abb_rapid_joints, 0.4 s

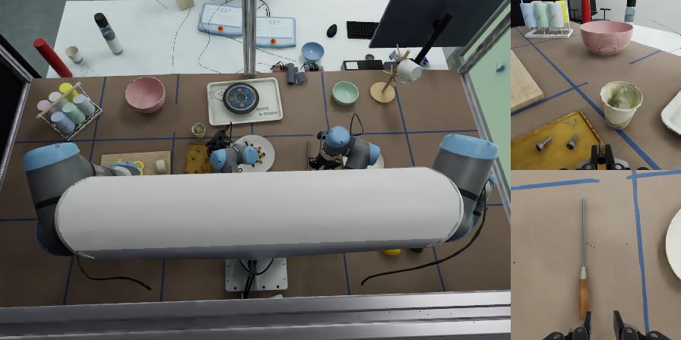R joints 34 -81 123 -92 112 70, 352 -302 142, 0 0 -100, -9 -100 0, 30. L joints -24 -138 -78 -65 -62 -130, 533 208 51, 49 64 -59, 79 -61 0, 12. Camera -165 23 1438, 37 -2 -93, -4 -100 1
T_ROB_R: MoveAbsJ [34.2,-80.5,122.5,-92.2,111.9,69.8], vmax, fine, tool0;
T_ROB_R: g_MoveTo 29.7;
T_ROB_L: MoveAbsJ [-23.7,-138.5,-77.5,-65.1,-62.3,-129.7], vmax, fine, tool0;
T_ROB_L: g_MoveTo 12.3;

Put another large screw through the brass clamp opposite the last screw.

T_ROB_L: MoveAbsJ [-29.0,-136.5,-88.4,-72.6,-78.9,-144.1], vmax, fine, tool0;
T_ROB_L: g_MoveTo 0.1;
